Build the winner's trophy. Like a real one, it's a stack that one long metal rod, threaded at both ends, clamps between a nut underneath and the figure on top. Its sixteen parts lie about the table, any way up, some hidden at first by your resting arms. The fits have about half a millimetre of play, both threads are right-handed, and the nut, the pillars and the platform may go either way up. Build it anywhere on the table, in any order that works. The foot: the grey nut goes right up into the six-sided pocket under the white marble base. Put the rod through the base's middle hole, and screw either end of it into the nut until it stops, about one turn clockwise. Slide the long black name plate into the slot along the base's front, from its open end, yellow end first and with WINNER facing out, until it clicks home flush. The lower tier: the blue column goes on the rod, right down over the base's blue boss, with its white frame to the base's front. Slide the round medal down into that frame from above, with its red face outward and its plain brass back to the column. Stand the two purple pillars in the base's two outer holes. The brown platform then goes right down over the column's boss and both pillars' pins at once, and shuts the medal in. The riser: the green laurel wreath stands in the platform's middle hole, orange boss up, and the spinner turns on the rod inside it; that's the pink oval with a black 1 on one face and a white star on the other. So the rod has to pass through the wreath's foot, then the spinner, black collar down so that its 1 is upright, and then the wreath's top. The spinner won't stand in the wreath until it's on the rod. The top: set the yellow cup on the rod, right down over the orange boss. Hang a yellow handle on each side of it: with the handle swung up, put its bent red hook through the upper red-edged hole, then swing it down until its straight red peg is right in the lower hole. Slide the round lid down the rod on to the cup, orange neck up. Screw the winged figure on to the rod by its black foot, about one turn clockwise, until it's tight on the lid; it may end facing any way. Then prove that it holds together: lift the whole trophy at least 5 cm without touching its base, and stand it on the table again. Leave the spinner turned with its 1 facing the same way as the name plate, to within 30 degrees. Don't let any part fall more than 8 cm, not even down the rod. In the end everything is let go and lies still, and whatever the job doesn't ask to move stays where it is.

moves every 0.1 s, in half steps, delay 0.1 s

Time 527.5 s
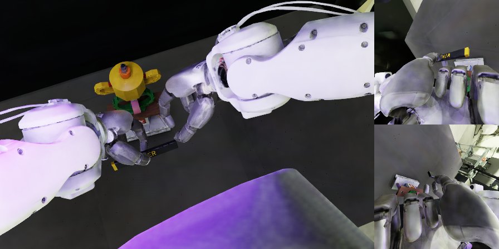C568 R495642307470581449532459415026e591559294 L482650298543586474468542585005e422558230

hold
hold
hold
hold
hold
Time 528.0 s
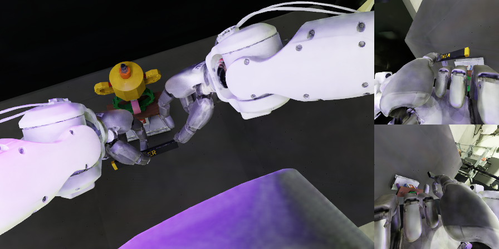C568 R495642307470581449533459415026e590558294 L482650298543586474468542585005e422558231

hold
hold
R498504495
R497510492500502500500
R497514492501504498500
R498510495
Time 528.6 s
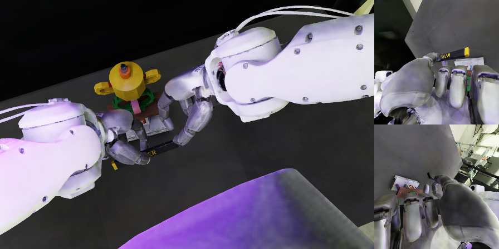C568 R495643306470581450531459414026e589558294 L482650298543586474468542585005e422558231

R498508495
R498510495498502499500e486488498
R499510493e484486497
R496506494
R498506495500502500500
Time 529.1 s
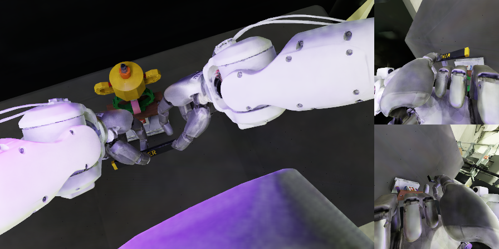C568 R494646304469581450530458414026e587557295 L482650298543586474468542585005e422558231

R498508495
R497508497
R497506497
R499506497e486488498
R499506497e486488498
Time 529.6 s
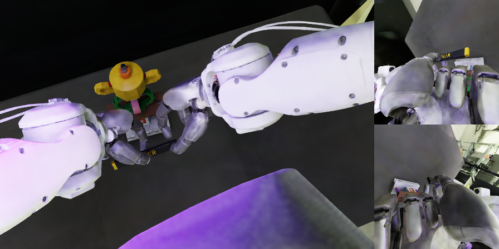C568 R493647303469581450529458414026e586557295 L482650298543586474468542585005e422558231

R498504495
R498506495
R497506497
R497506497
R499506497
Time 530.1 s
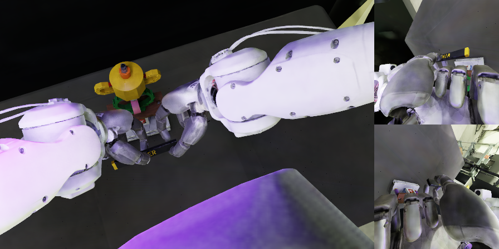C568 R493649302469581450529458414026e584556295 L482650298543586474468542585005e422558231

R499506497
R499504497e488490497
R501502498500500500475e490490498
R498500499500500500475
hold
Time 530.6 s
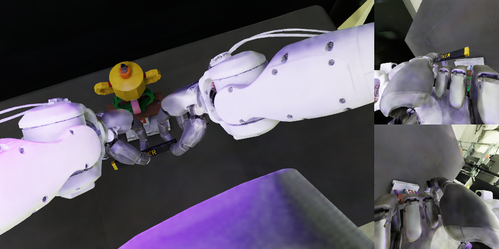C568 R493649302469581450529458414004e582555294 L482650298543586474468542585005e423558231

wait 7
L500500500500502500516
L500500500500502500516
L501500498500500500512
hold
hold
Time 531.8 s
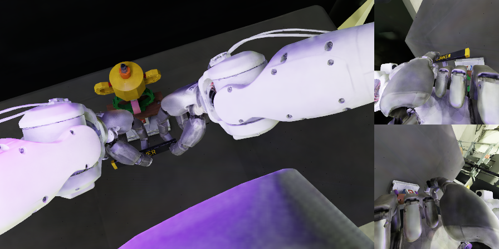C568 R492649302469581450529458414004e582555295 L482650298543586473468542585016e422557230

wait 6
R507506508504500502498 L492490503
R513514515 L485482504502498501500
R514518517505500502498 L482480505
R514518517505502502498 L481480502502498501500
R512518517505502502498 L479482502504496500500e502478486
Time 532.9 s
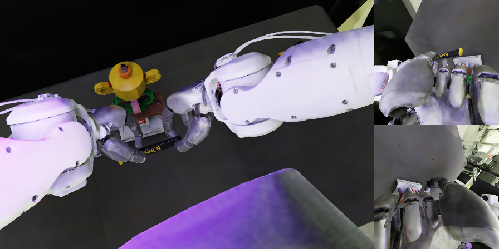C568 R495653305467582454529462412004e583557295 L478646299543587475467541585017e421555228

R512518517 L477486498504496500500e501476483
R514516517505500502498 L477488498504496502500
R514516517507500503498 L475488497504494502500
R512518517 L474488499505494502500
R514518517504500502498 L474488499506496501500
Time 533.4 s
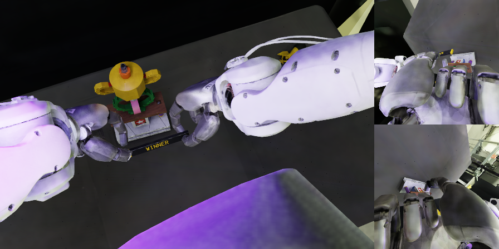C568 R499658310466584458530467410004e585559296 L471642299543588482462536585017e420552222

R514518517505502502498 L475488497504496500500
R508512512 L483492499e502486490
R508512512504500502498 L483498499504496502516e502486490
R513516515505500502498 L477500496506494501516
R514518517505500504498 L473502497509494500509
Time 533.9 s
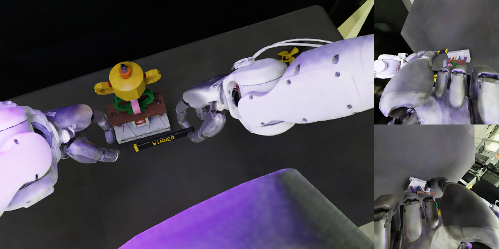C568 R502662313464585462529471409004e586561296 L466641298543589487459533585030e419551218

R514516517505500504498 L473500497509496500500
R514518517505502502498 L473500497506496501500
R514518517505502502498 L475500497506494501500
R514518517505500502498 L475500497508494501500
R509512513 L481500498506496501500
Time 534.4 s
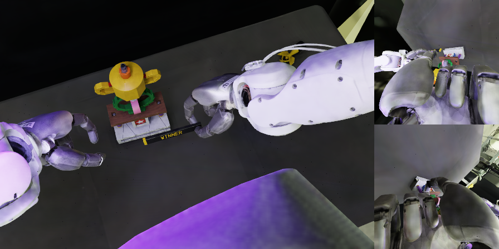C568 R505666318461586466530477407004e587564297 L459641297543590495454526585032e415552213

R508512510504500502498 L487508500505500498517
R511514514505500502498 L486514502507500499517e496504498
R514518517505502502498 L483518503509500500509e495506498
R513518519505502502498 L483516503510502498500
R514518517 L481518502510500498500
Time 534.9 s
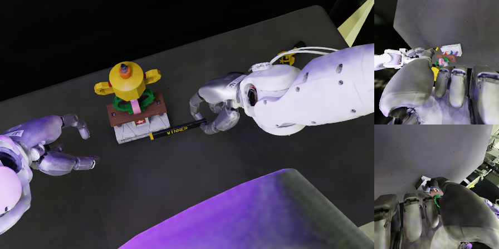C568 R508671323459586470529482406004e588568298 L454644298544590503455520587047e413554210

R514518517505500502498 L483518503509500500500
R514518517505500502498 L483518503509500500500
R508512510 L488512501505500498500
R508512510504500502498 L494514504505500498517
R512514517505500502498 L493520510508502497517
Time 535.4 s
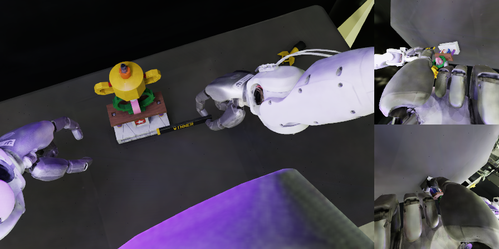C568 R511674326458587474530486406004e589570298 L451648299545589509455514588055e412558210

R514518517505502502498 L493524510508504497509
R514518517505502502498 L491524509507504499500
R515518516505500502498 L493524510508502497500
R512518517505500502498 L493524510508502497500
R512518517505500504498 L493526510507502499500
